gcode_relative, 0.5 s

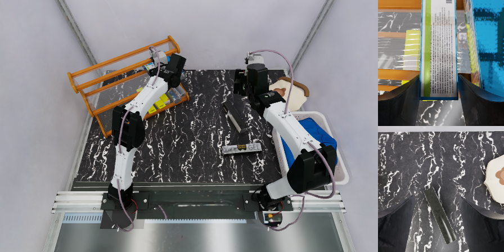R 438 -206 258, 90 1 -44, 1 -100 -1, 64. L 525 171 182, 69 49 -53, 55 -83 -4, 51. Camera -170 9 941, 51 2 -86, 1 -100 -2

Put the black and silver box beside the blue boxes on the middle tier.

T1 G91 G1 X-47.7 Y2.1 Z-82.9 A-0.9 B-4.3 C14.9 S60.3
T2 G91 G1 X-21.1 Y-4.5 Z42.4 A1.0 B-2.0 C1.6 S50.4
